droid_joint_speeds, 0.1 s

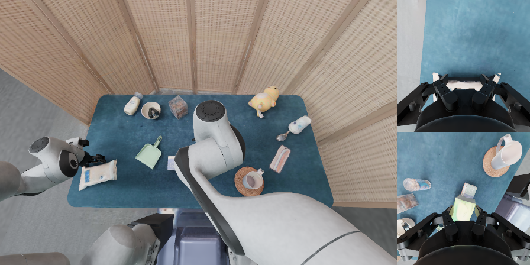R joints 21 -10 7 -141 2 131 49, 402 -29 230, 0 0 -100, -92 -40 0, 58. L joints 60 22 -13 -140 16 160 -31, 343 577 21, -1 -1 -100, 31 -95 0, 84. Camera 213 -18 869, 39 4 -92, 7 -100 -1

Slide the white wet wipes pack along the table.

[0.00, 0.00, 0.00, 0.00, 0.00, 0.00, 0.00, 0.32, 0.00, 0.00, 0.00, 0.00, 0.00, 0.00, 0.00, 0.02]
